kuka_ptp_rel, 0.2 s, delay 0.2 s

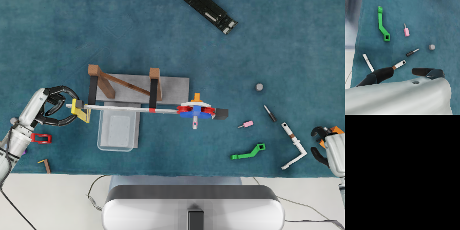R joints -35 -107 94 -95 -37 -36 -101, 323 -380 187, 32 42 -85, 92 8 38, 31, tips 1 102 112, -9 127 137, -14 82 80, -29 82 69, -48 84 66. L joints -27 -59 -9 -82 100 66 -79, 398 260 287, -5 -100 1, 100 -5 1, 35, tips -4 94 115, 14 124 138, 14 82 75, 29 81 63, 47 85 58. Camera 218 13 1135, 19 0 -98, 0 -100 0

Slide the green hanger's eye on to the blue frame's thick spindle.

R: PTP_REL {A1 1.26, A2 1.13, A3 -7.06, A4 -2.60, A5 -5.09, A6 8.33, A7 1.71}
R: GRIP(42.2)
L: PTP_REL {A1 0.60, A2 -0.24, A3 1.13, A4 6.25, A5 2.33, A6 2.37, A7 -5.58}
L: GRIP(53.5)
